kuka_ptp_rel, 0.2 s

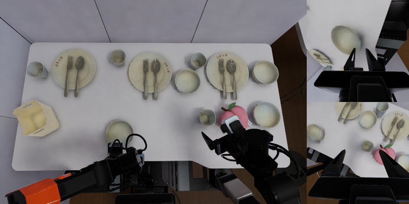R joints 20 69 -68 47 6 -3, 213 -231 211, 60 29 -74, 43 -90 -1, 93. L joints -69 96 -69 56 16 21, 131 115 74, 29 0 -96, -96 -2 -29, 31. Camera 152 -2 850, 23 -2 -97, 1 -100 2

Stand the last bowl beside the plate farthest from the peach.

R: PTP_REL {A1 -0.24, A2 -0.13, A3 0.03, A4 -0.03, A5 0.40, A6 -0.37}
R: GRIP(93.6)
L: PTP_REL {A1 1.16, A2 -0.03, A3 4.49, A4 -4.97, A5 -0.15, A6 1.27}
L: GRIP(30.0)
